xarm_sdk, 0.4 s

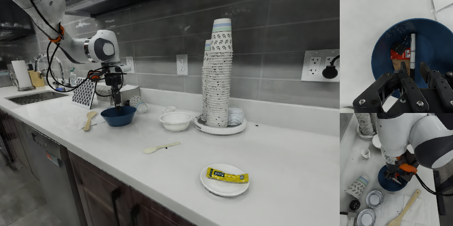R 647 161 87, 0 0 -100, 47 88 0, 31. Camera 136 -576 337, 74 59 -32, 61 -79 -5
arm.set_servo_cartesian([647.0, 161.1, 87.1, 179.9, -0.3, 151.8])
arm.set_gripper_position(300)

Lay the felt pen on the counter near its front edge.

arm.set_servo_cartesian([649.8, 162.2, 80.1, 180.0, -0.3, 151.4])
arm.set_gripper_position(292)
